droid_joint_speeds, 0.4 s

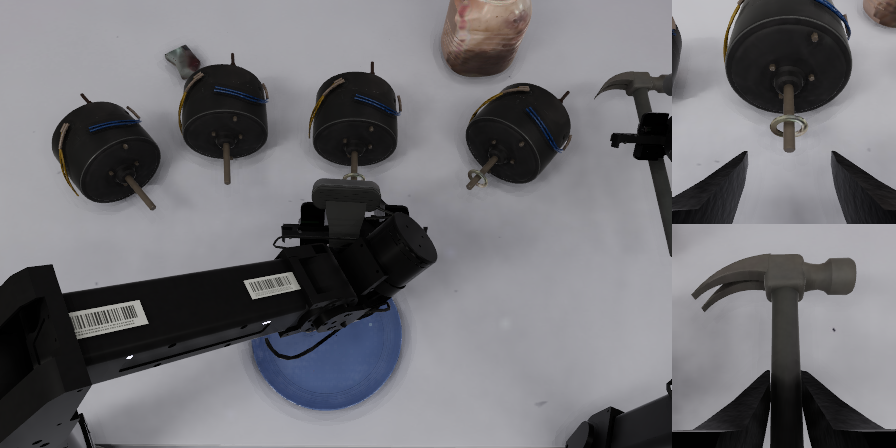R joints -25 97 65 -14 -15 -15, 432 -444 82, 71 -2 -70, -4 -100 -1, 20. L joints -62 108 69 -12 -48 -41, 322 -27 82, 86 -2 -52, -4 -100 -2, 57. Camera -3 -8 701, 43 1 -90, 0 -100 -1

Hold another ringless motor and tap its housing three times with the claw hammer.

[0.08, 0.15, -0.45, 0.61, 0.06, 0.06, 0.96, 0.00, 0.00, 0.00, 0.00, 0.00, 0.00, 0.34]
